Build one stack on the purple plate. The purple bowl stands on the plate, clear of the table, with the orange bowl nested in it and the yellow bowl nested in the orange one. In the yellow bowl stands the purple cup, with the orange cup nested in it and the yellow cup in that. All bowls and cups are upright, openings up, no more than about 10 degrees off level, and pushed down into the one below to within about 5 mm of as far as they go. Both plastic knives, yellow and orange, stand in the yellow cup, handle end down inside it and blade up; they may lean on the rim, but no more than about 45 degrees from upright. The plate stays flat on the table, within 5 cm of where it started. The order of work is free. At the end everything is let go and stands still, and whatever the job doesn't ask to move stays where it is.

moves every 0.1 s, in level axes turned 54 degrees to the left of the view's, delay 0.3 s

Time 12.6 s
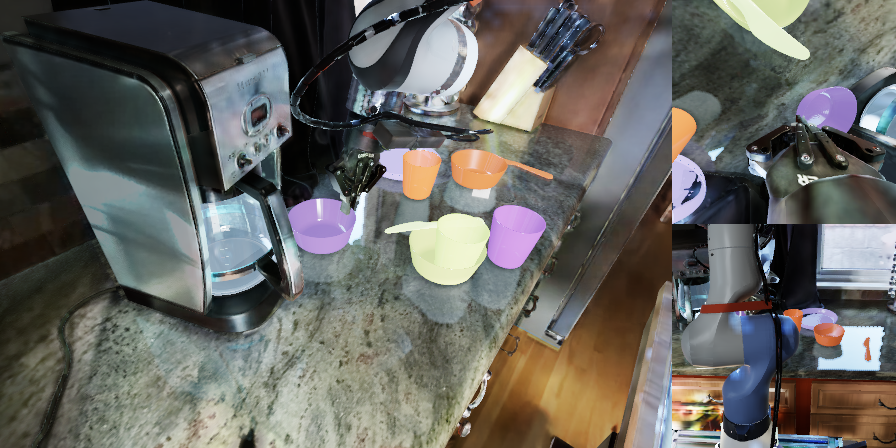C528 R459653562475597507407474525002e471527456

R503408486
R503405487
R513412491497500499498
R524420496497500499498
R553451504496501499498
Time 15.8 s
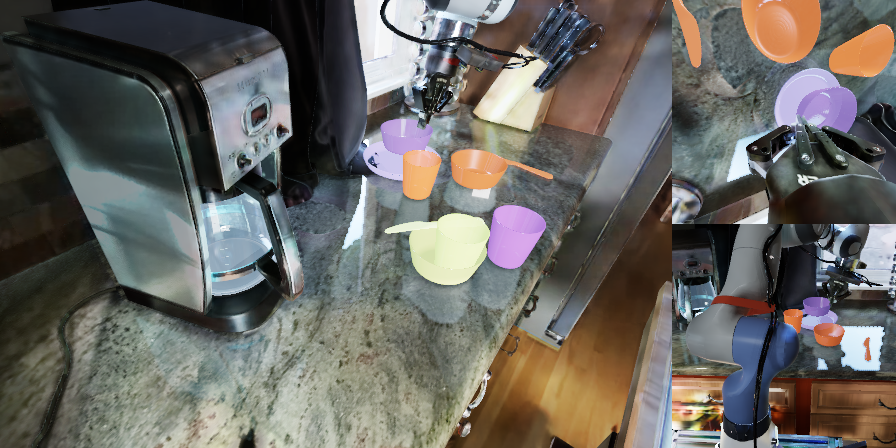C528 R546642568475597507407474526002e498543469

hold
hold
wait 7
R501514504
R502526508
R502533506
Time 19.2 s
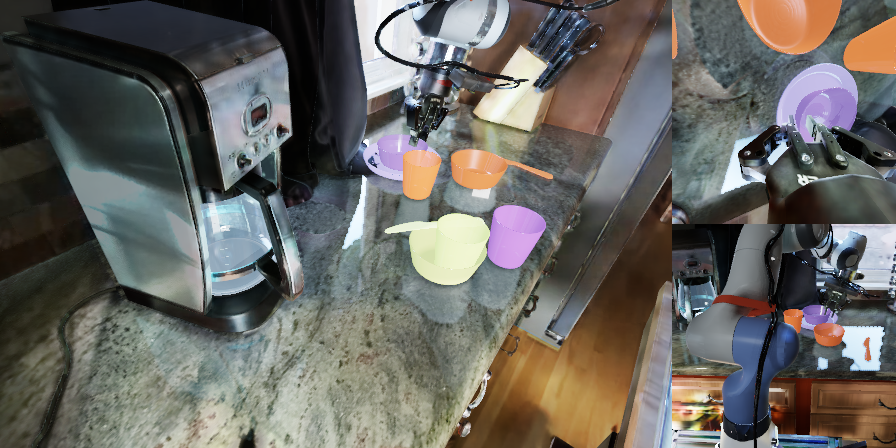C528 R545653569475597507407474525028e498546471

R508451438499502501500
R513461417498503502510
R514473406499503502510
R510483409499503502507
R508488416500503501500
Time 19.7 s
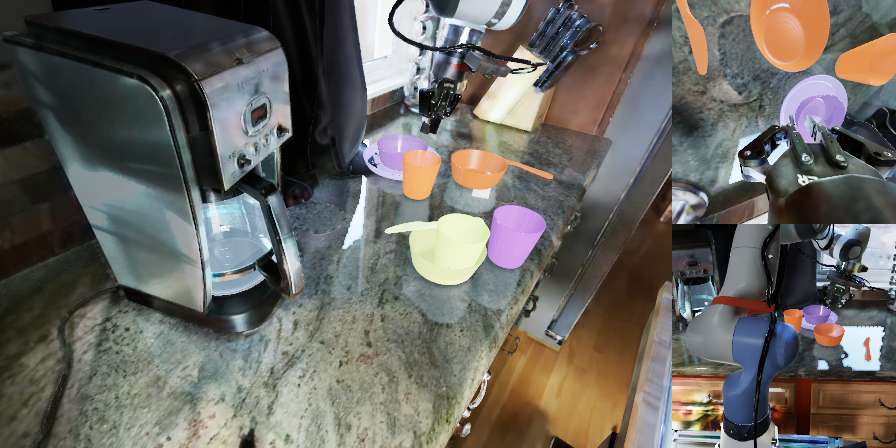C528 R549641559477597508407476526031e497537463

R504491436
R502492453
R501495474
R501497490
R503499498
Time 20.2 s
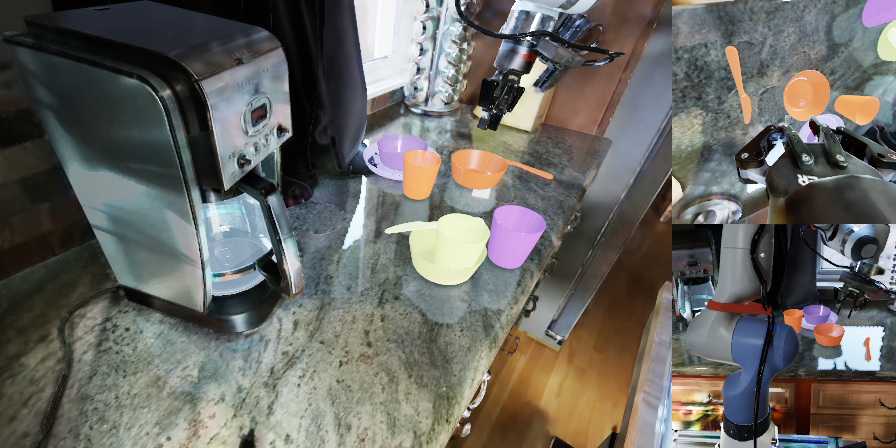C528 R554636531475597507408474529038e495524447

R504500501
R505500502
R505500502
R505499502
R505499502
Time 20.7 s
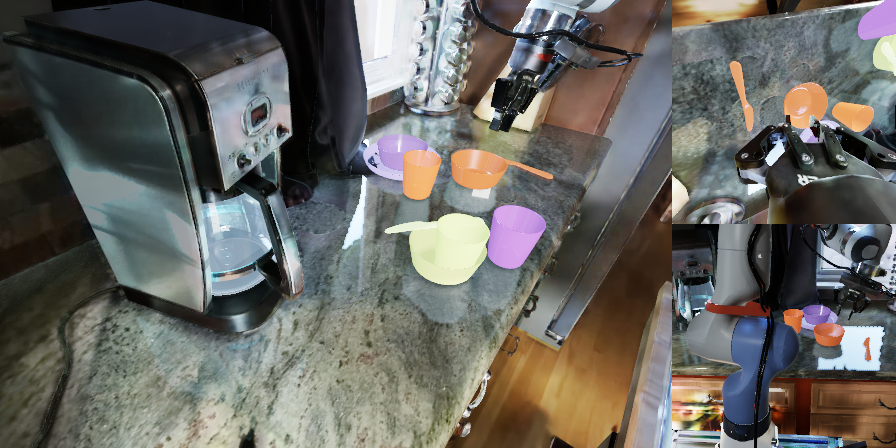C528 R553635527474596508408473529038e494521443

R504499502
R504500502
R503500501
R503500501
R502500501
R502500502
R501501502
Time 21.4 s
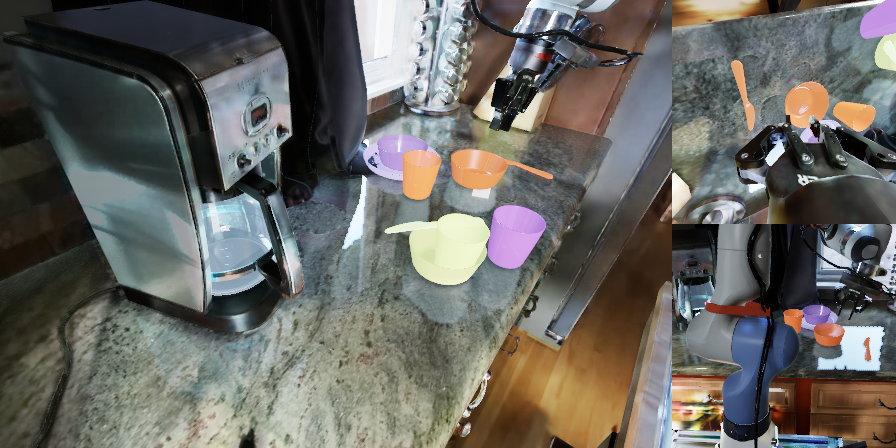C528 R553635527475597508408474529038e494521443

hold
hold
hold
hold
hold
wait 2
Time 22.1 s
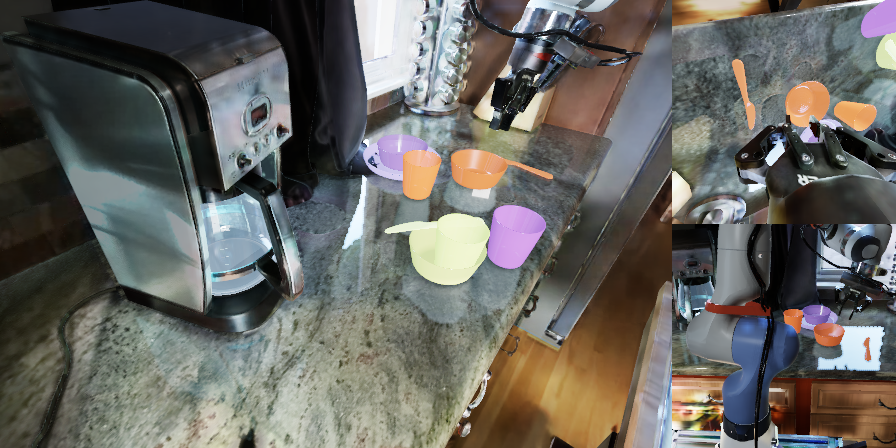C528 R554635527476597508408475529038e494521443

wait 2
R502512499
R505525499
R505542499
R505555501
R502551501
R499541500
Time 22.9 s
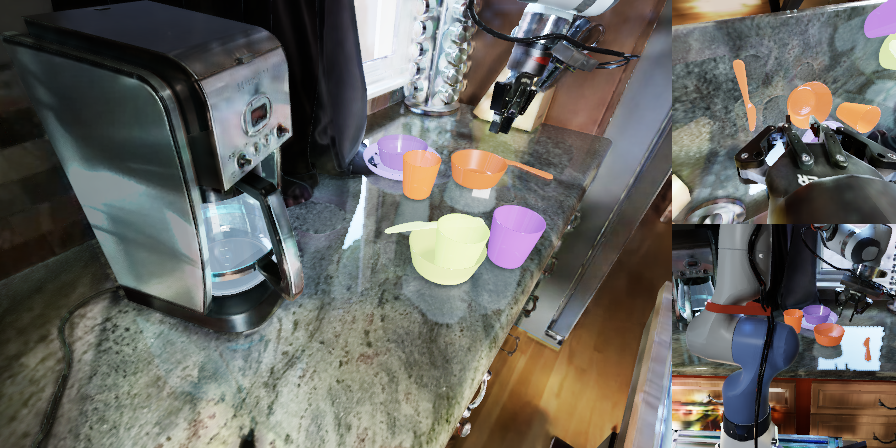C528 R555640526476597506408475529038e495523446

R497522500503501501500
R495506499503502501500
R495498500504502502500
R495496501504502502500
R495496501504502502500
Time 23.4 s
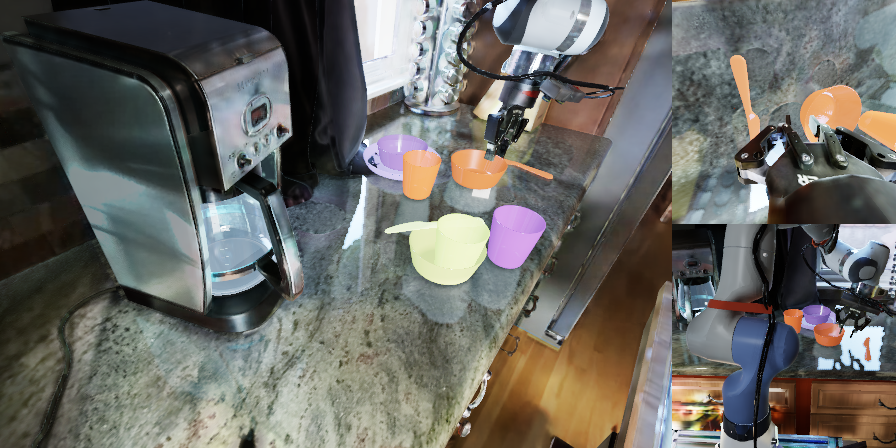C528 R556654525477597504407477529038e497528453

R495496501504502502500
R495496501504502502461
R495496501504502502461
R495497500504501501465
R496498499503501501475
R496499499501500500485
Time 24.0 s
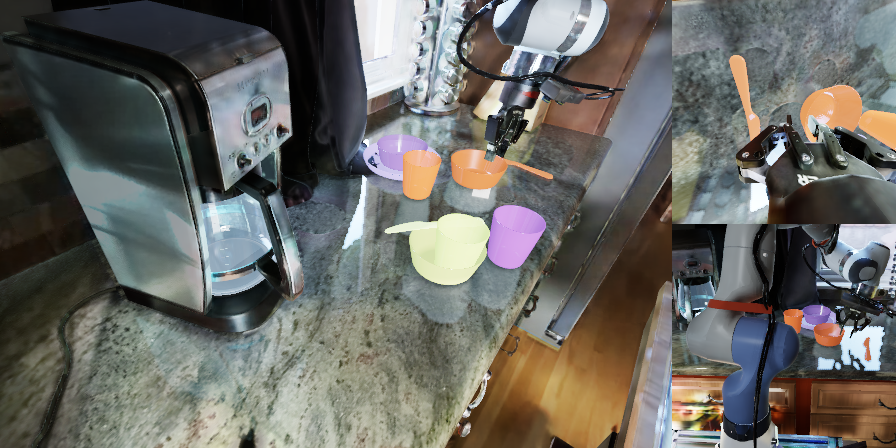C528 R555654526476597505408475530025e497527452

R498500499500500500495
hold
hold
hold
hold
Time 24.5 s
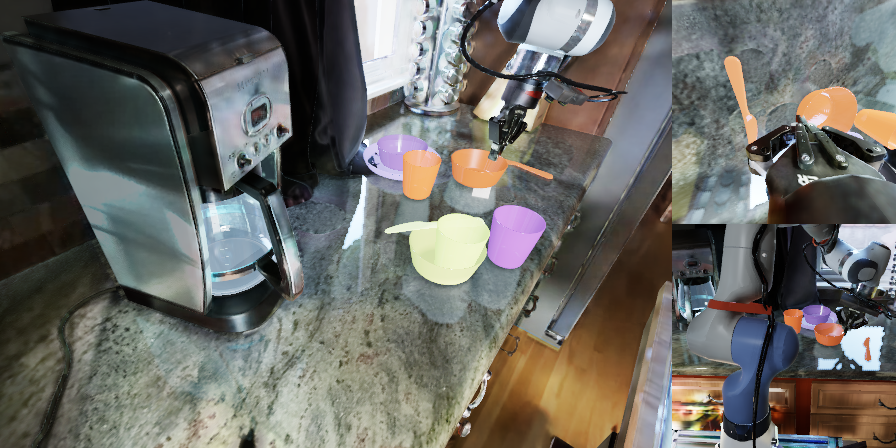C528 R554653526475597508408474530002e497526450

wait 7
R499485498
R497470495
R493446509
R488427521
R484428544
R483438561
R483461574497501500498
R485480582496501500498
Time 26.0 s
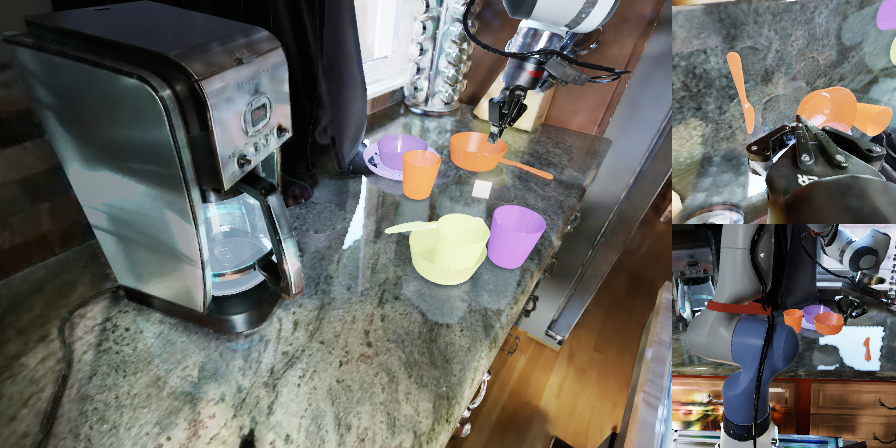C528 R553637532476596510408474528002e495524448

R489509580495501500498
R493529576495501500498
R496538557496501501498
R498538541496501502498
R499523522497501502498
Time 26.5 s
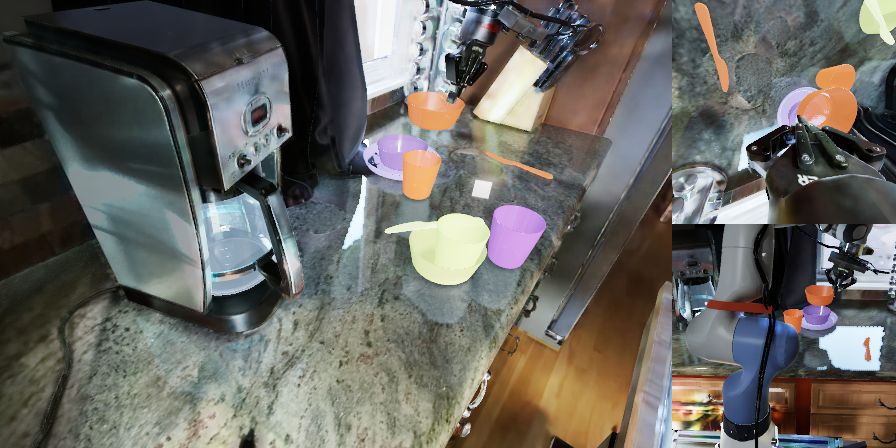C528 R546626559477597511407475528002e494530456

R499508510498502502498
R498498504499502503498
R497494502499502503498
R497495501499502503498
R496496500499502503498
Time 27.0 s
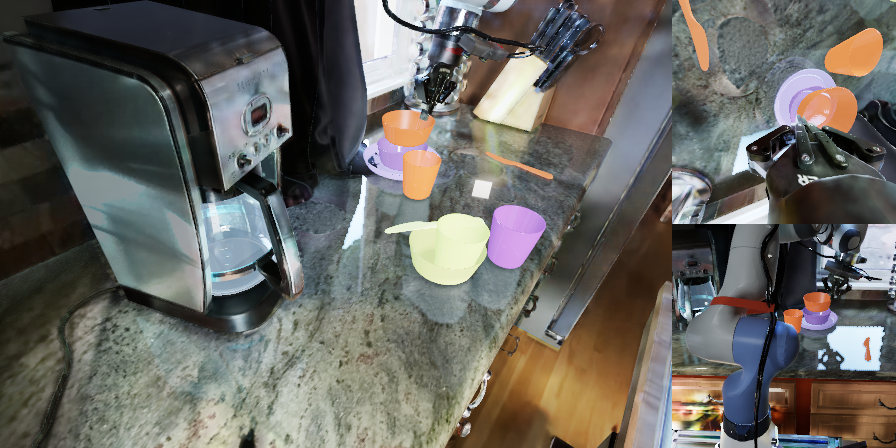C528 R546637568478597508407477528002e497539466

R495497500499502503498
R495497500499502503498
R496498500499502503498
R498499500
hold
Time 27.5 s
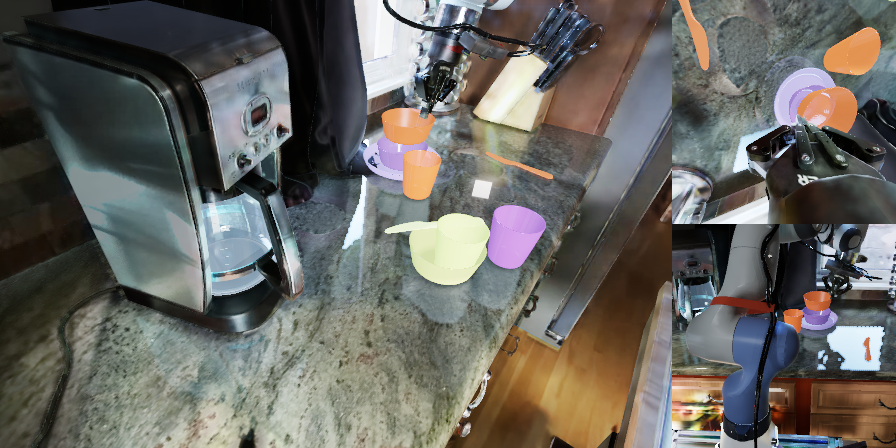C528 R546636568477597508407476528002e497539466

hold
R501502501
R501502501
R501501501
hold
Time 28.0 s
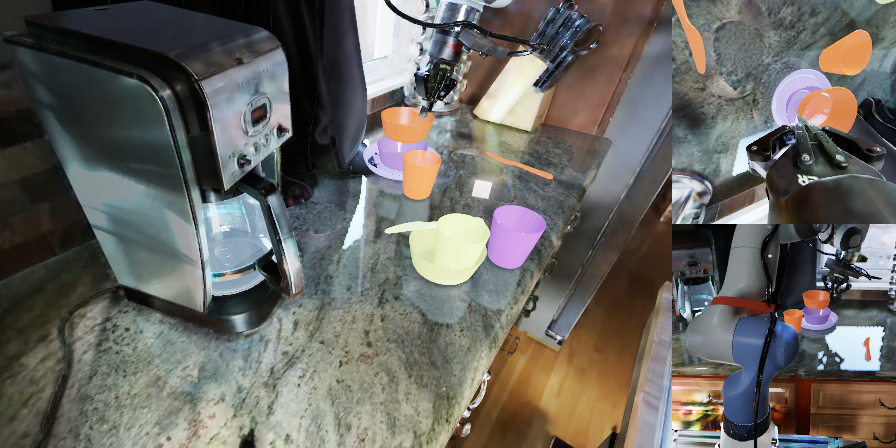C528 R545635568475596508408474530002e497539466

hold
hold
hold
hold
R501515507
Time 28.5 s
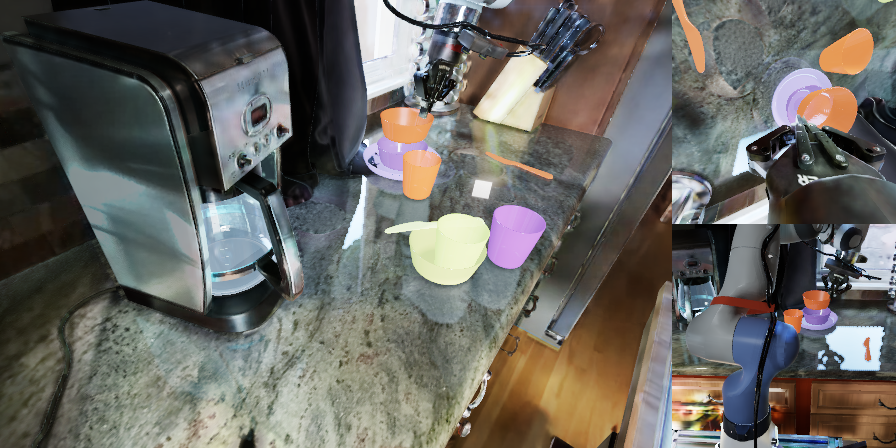C528 R545635568475596508408474530002e497540467

R503530514
R503542512
R503548509
R502535505
R501518502502499498498
R501504502503498498498
R500498502503498499498
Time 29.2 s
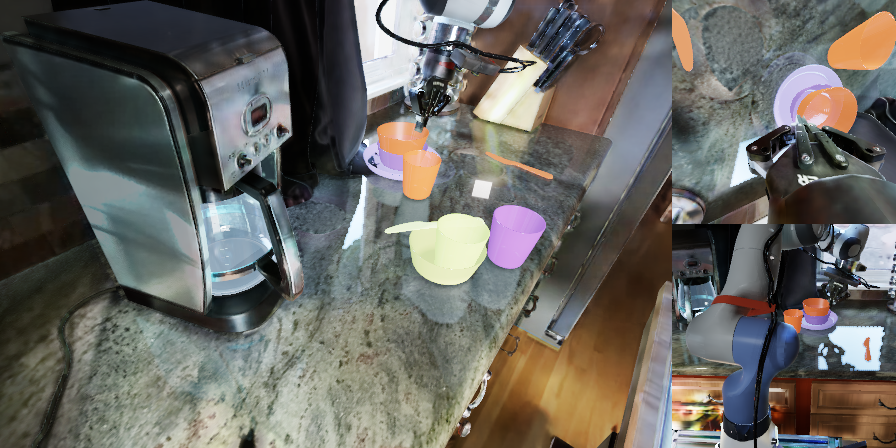C528 R545648569474596505409474532002e498545471

R500499501503498499498
R499499501503498499498
R499499501503498499524
R499499501503498499524
R499500500503498499521
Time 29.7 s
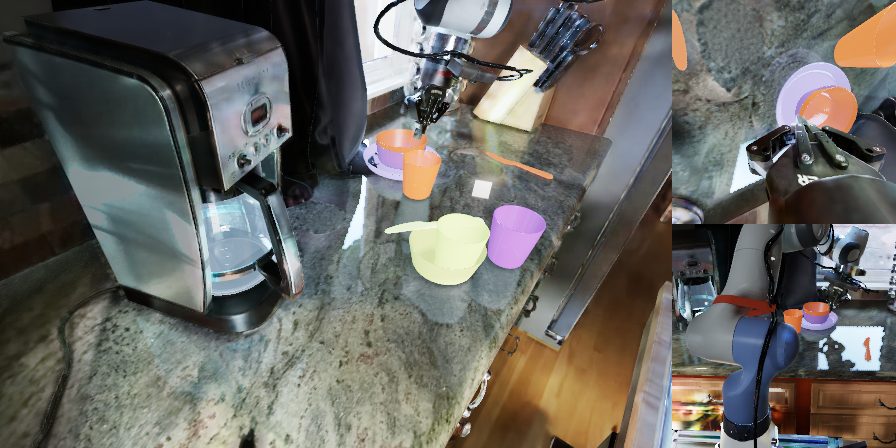C528 R546649570475597506409474532002e499547472

R498500498502499500512
R498499497
R498498497
R499498498
hold
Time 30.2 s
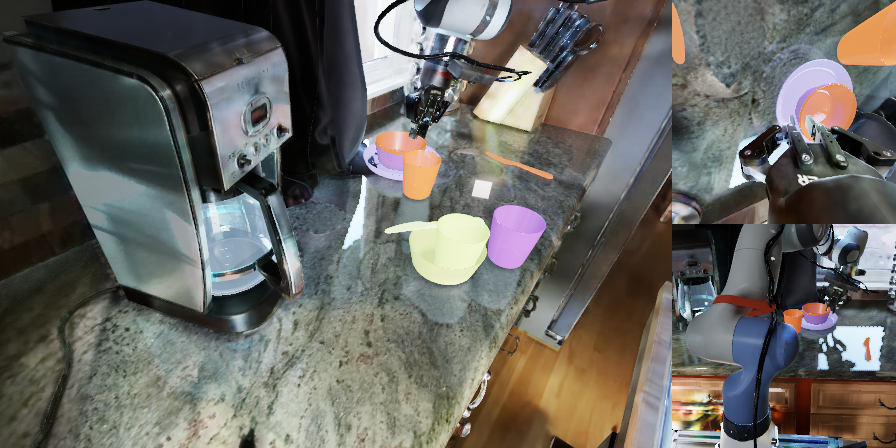C528 R546650571476597508408474530026e499546471

hold
hold
hold
hold
R497484497499499499500
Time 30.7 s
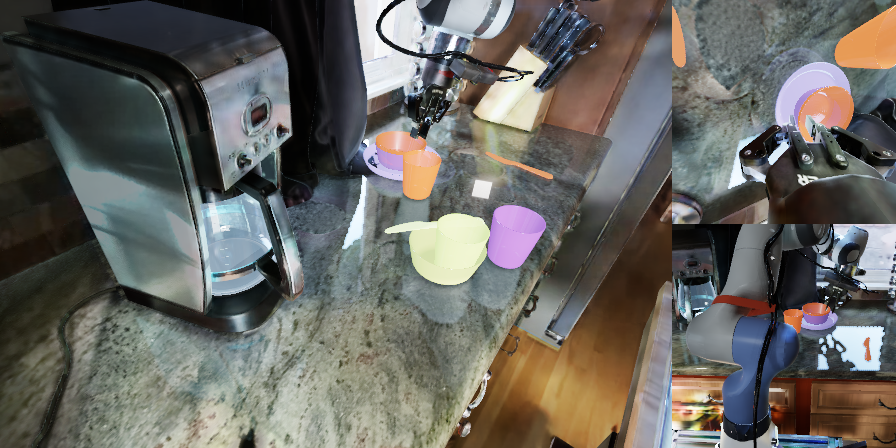C528 R546649570475596508408474530026e498544470

R493467492
R469455480498498494500
R446450466495496490500
R427460455493496486540
R418472451493496484540
R423482449494497484540
R431487449495498485540
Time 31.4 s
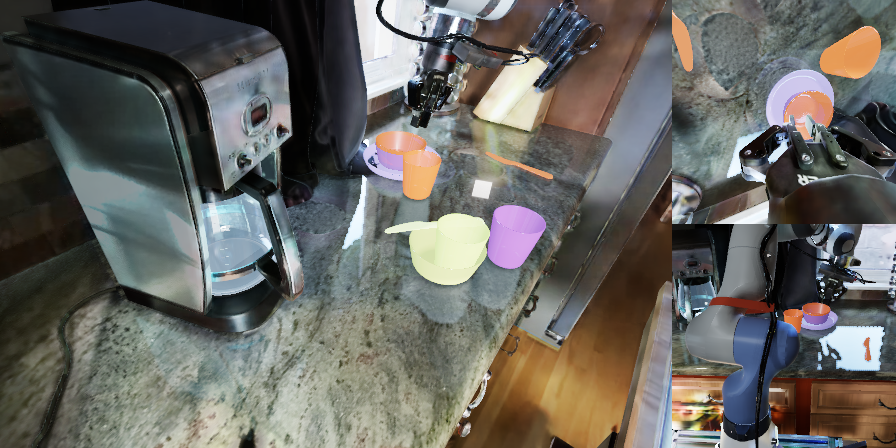C528 R538638567479598507406478527028e493537464

R451490456497499488540
R467490464498500490531
R487493477499501493522
R501496487499502495512
R508498494499503497500
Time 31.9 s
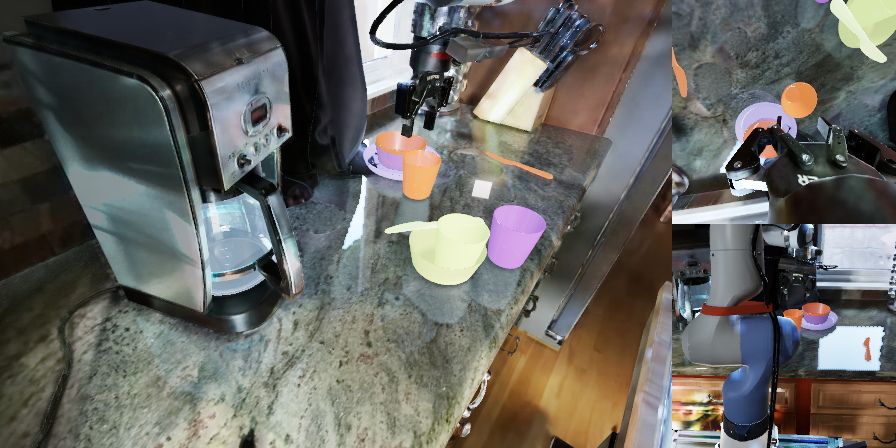C528 R508631554495600500402495520071e480521447

R510499498499503497500
R509499499499503497500
R508498500500503497500
R507498500500503497500
R506498500500502497500
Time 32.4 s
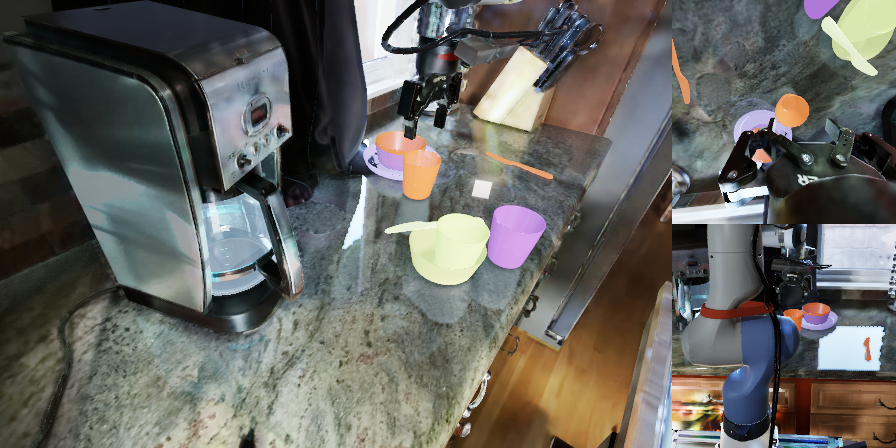C528 R505630549497600500402497520088e479518442

R503499500
hold
hold
hold
hold
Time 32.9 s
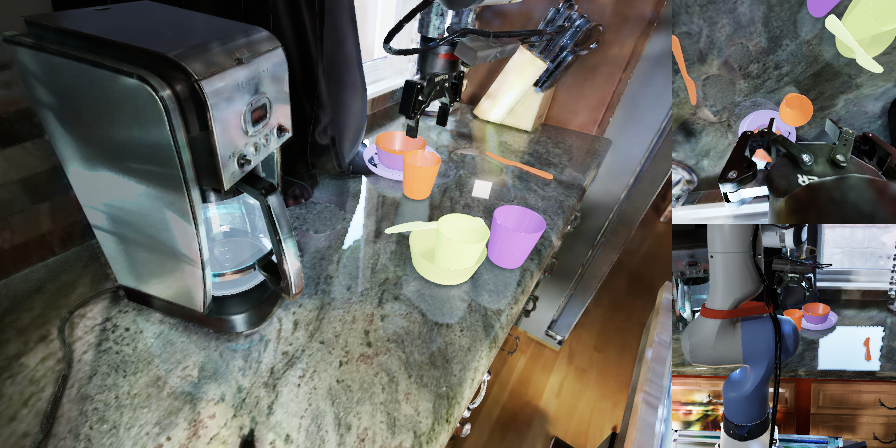C528 R507630549500600500402500522088e479518442

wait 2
R502512503
R504526506
R504541506
R504553507
R502550505
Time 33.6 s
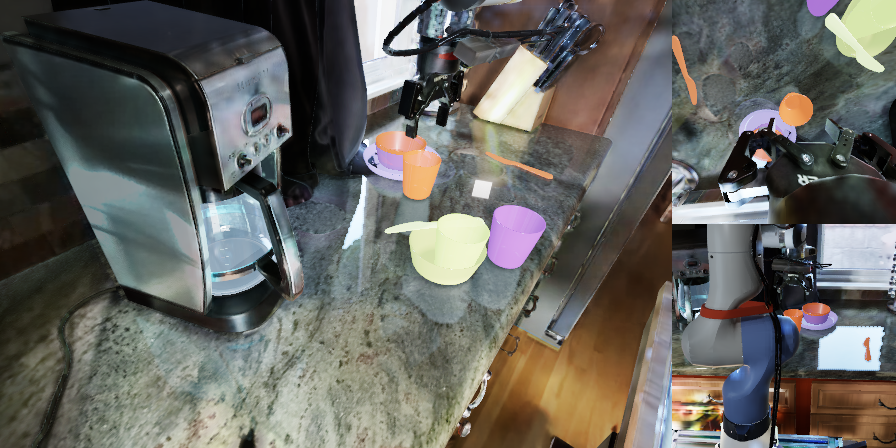C528 R507631550500600501402500522088e479519443

R499542503
R498525502
R496511501500499503500
R496503501500499503500
R496501502501499504500
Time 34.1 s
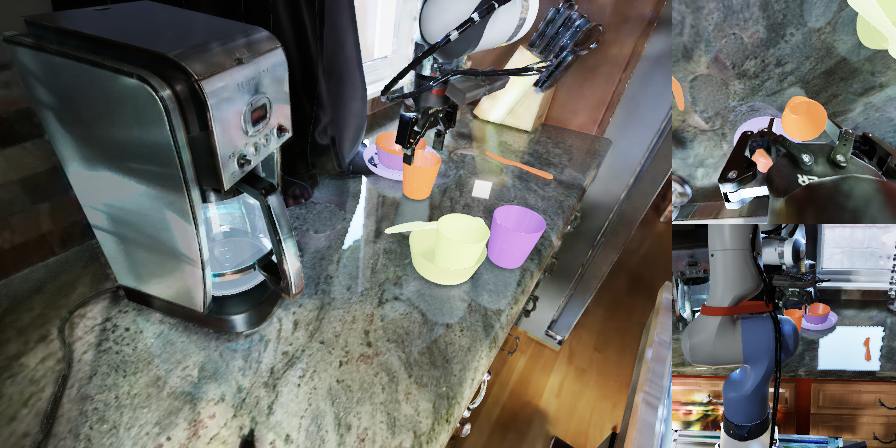C528 R509646549503600499403503523088e478522449

R496501502501499504500
R496501502501499504500
R496501502501498504460
R496501502501498503460
R497501502500499503460
R498501501500499502460
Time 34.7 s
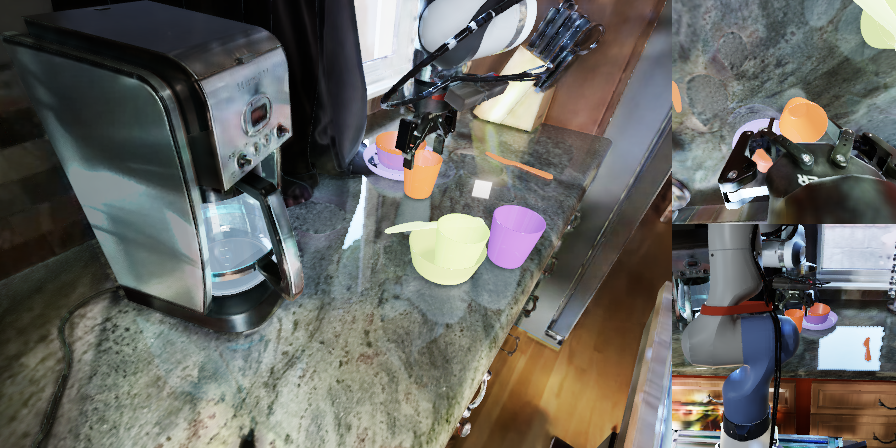C528 R509646549503600499403503523087e478522450

R499502501500500501460
R499502501500500501460
R498502501
R499502501
R499502500
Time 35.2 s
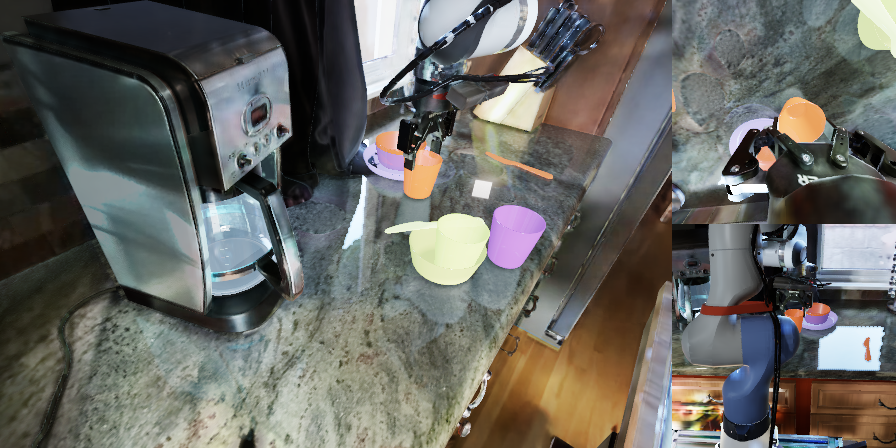C528 R508646549500600500402500522077e478522449

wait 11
R495492488499496500490
R490483475499493500490
R481466455499487499490
R474450437499482499490
R471436428500479499490
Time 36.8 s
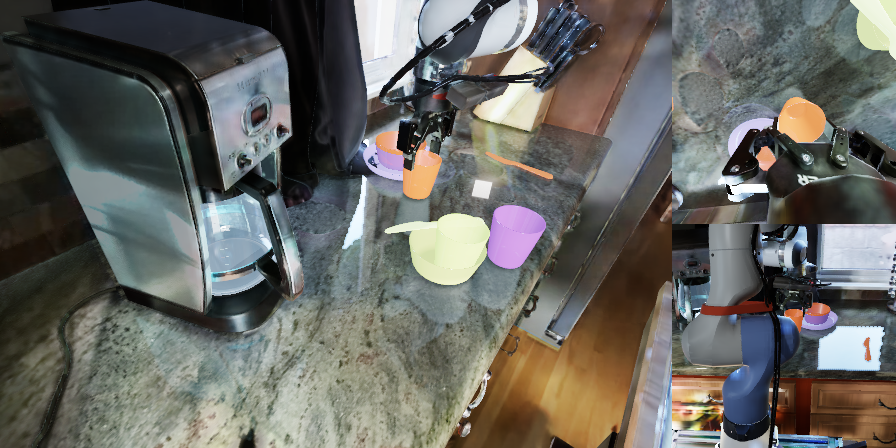C528 R507646549500600500402499521077e478522448

R470430424501478500490
R471430423502479500490
R473434423502479500490
R473442423502479499490
R473448423502479499490
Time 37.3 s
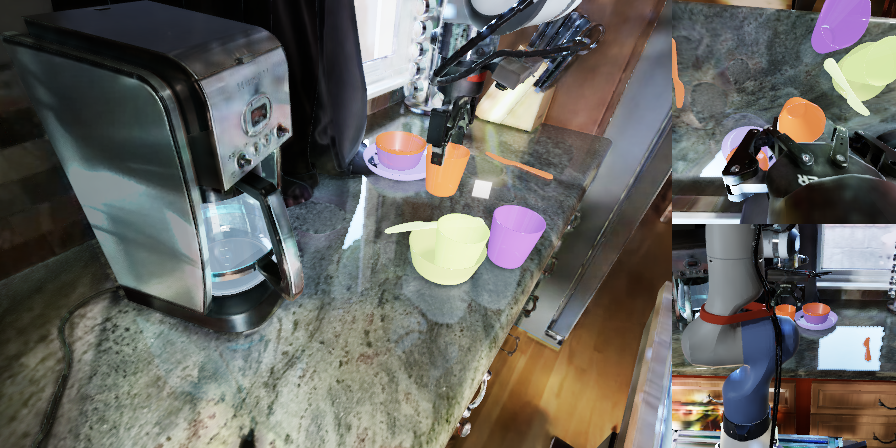C528 R497630530499600498400499498077e480514424

R474471426502482498490
R475491430503485498490
R483510445503490498490
R490520458502494498490
R497514475502496497490
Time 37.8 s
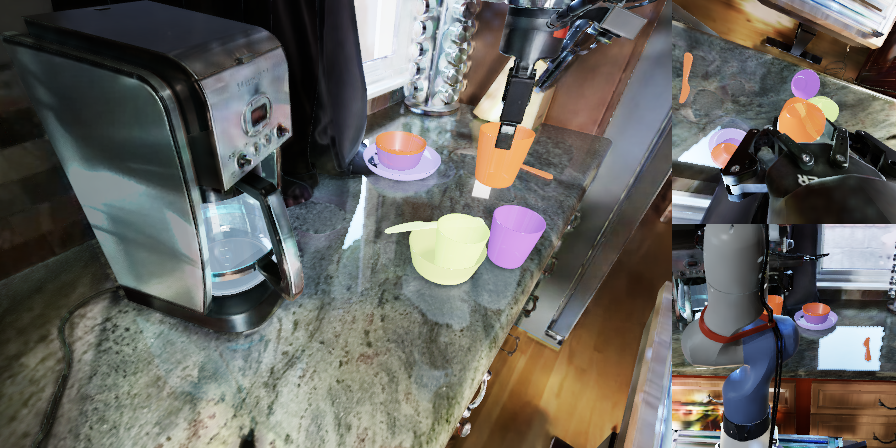C528 R487615508498600498403498477077e483513396

R502506488503498497490
R504499496503498497490
R505495500504499497490
R506494501504499497490
R506494501503499497490
